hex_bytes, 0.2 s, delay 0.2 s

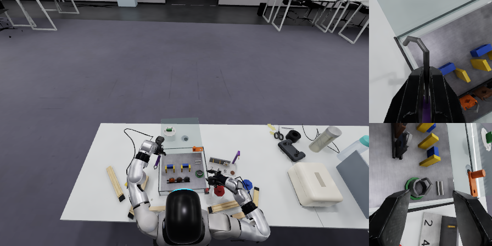R 143 886 372, -64 57 52, 6 -64 77, 39. L -121 860 513, 24 88 41, 92 -7 -39, 4. Camera 1027, 1 76 65, 100 -2 0

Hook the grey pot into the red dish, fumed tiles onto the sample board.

8488648757D67A96D98C88D38A68318768CC861FFF
